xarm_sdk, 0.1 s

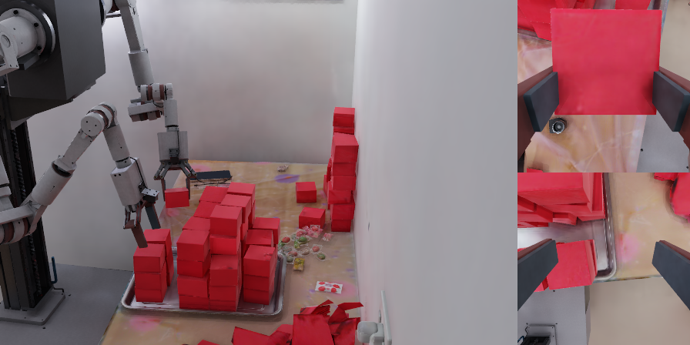R 389 -407 208, 25 1 -97, -3 -100 -2, 78. L 344 -58 139, 18 -52 -83, -94 -34 0, 59. Camera 886 -1699 990, -17 90 -41, 98 18 0
right.set_servo_cartesian([389.4, -407.4, 207.7, -179.1, -14.5, -1.8])
right.set_gripper_position(850)
left.set_servo_cartesian([344.1, -57.9, 139.0, 179.7, -33.4, -70.0])
left.set_gripper_position(646)

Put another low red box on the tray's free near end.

right.set_servo_cartesian([389.7, -407.4, 207.9, -179.1, -14.5, -1.9])
left.set_servo_cartesian([346.7, -71.8, 128.1, 180.0, -32.5, -71.1])
left.set_gripper_position(610)
